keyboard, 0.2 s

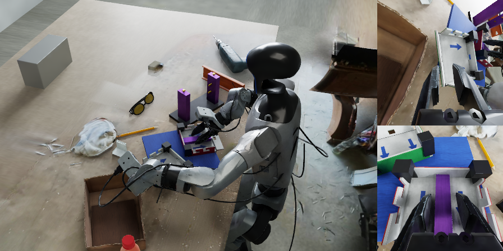R 29 967 1028, -76 63 -17, -22 -1 97, 37. L -120 932 825, 5 65 76, 72 -55 42, 18. Camera 1047, 0 66 75, 100 0 0

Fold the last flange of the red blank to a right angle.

R> r11 L> x1
